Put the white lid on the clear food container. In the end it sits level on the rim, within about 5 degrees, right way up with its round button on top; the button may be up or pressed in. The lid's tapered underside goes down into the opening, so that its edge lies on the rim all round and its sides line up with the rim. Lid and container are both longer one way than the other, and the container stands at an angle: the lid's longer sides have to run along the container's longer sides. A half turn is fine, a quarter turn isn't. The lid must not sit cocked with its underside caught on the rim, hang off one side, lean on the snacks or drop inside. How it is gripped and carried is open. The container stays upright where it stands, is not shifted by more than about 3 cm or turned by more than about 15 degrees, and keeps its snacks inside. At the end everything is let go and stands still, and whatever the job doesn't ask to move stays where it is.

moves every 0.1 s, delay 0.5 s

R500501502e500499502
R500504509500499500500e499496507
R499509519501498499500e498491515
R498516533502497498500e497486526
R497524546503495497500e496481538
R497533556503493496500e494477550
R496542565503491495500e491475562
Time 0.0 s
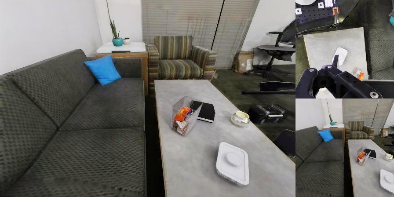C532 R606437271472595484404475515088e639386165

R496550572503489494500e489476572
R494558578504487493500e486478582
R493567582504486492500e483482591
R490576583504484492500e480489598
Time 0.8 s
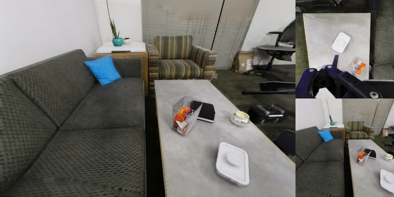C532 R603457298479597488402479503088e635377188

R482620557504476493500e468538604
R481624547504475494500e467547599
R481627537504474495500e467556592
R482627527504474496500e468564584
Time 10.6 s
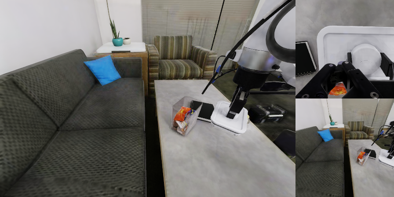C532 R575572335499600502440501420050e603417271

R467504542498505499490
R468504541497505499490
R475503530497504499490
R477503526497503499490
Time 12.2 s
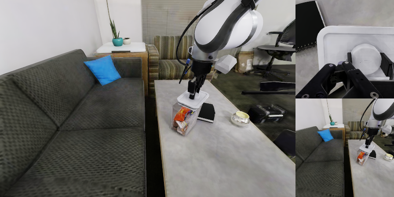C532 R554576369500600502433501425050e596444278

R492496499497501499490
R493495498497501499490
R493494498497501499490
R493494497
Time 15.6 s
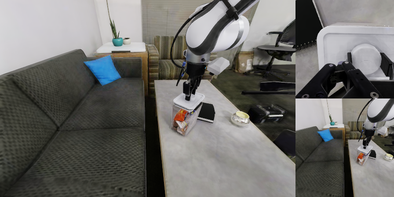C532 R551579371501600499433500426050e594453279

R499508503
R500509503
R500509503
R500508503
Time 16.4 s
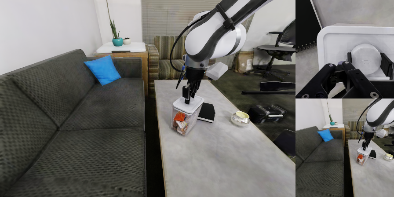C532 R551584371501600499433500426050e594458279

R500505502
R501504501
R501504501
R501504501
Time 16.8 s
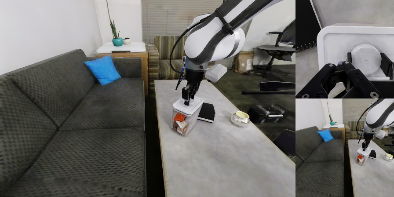C532 R551586371501600499433500426050e594460279

R501504501
R501504500
R501504500
R501504500
R501504500
R501504500
R501504500
R501504500
R501504500
R501502500500500501538
R501501500500500501538
R501496500501500501538
R500491501501500501530
R499479501501500501520
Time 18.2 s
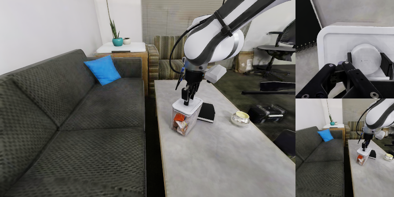C532 R550586372501600499433500426050e594461279

R500469500501500501510
R501455496
R504445491
R507443485
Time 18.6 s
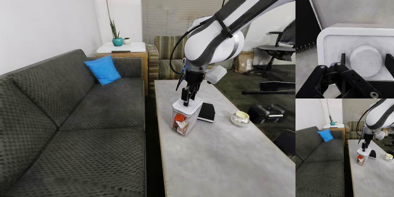C532 R551587371501600499432500426073e594461279

R509444480
R510454477
R510463476
R508475478
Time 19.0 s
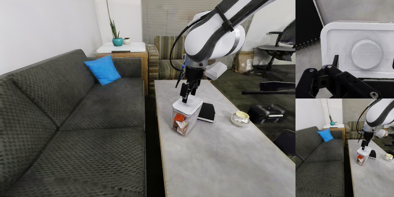C532 R550582373500600500432500426088e594458279

R506484482
R504489485
R502491488
R501490490
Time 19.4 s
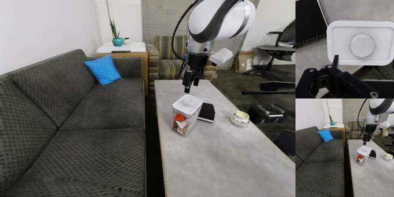C532 R551569372500600500432500427088e595445278

R501489491
R500489491
R500488491
R500488491
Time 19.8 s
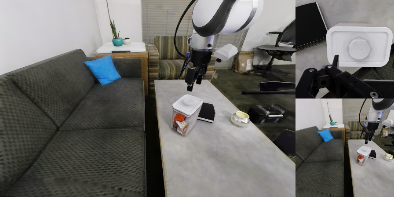C532 R553567370501600499432500427088e595440277

R500488492
R500489492
R500489492
R500489492
R500489492
R500489492
R501491490
R503495488
R505501488
R506506488
R505509490
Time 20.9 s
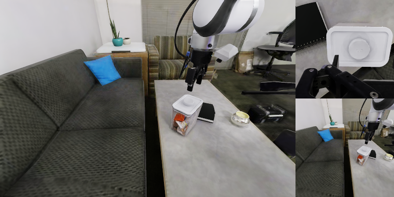C532 R552566370500600500432500427088e595439277

R505510490
R505509491
R504509492
R504508492
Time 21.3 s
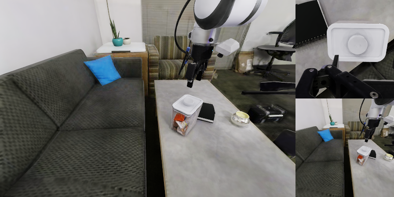C532 R552562370499600502432501427088e595435276

R504508492
R504508492
R504508492
R504508492
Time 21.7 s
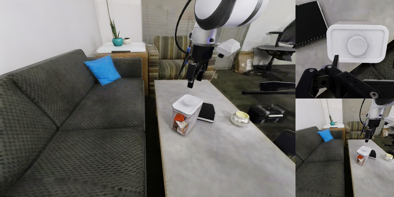C532 R552562369500600501432501427088e595435276

R503507493
R502505496
R501502498
hold
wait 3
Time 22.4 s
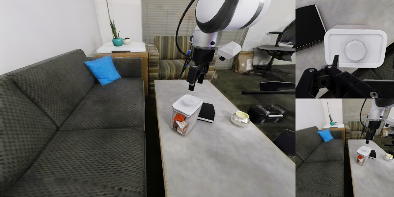C532 R553564367500600500432500427088e595435276

done
